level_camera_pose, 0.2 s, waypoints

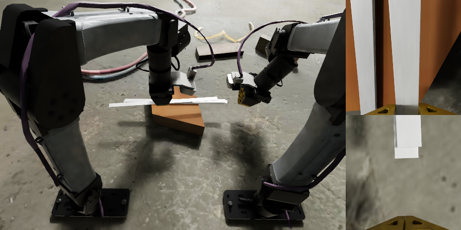R 228 480 389, -39 92 -1, 3 3 100, 0. L -38 438 364, -2 100 -2, 8 -2 -100, 14. Camera 549, -1 82 57, 100 1 0
R557620347461592499503503600000 L490610341498600498508498400014

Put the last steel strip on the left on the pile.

R556622348459591501501500600000 L500608342499600498499498400000
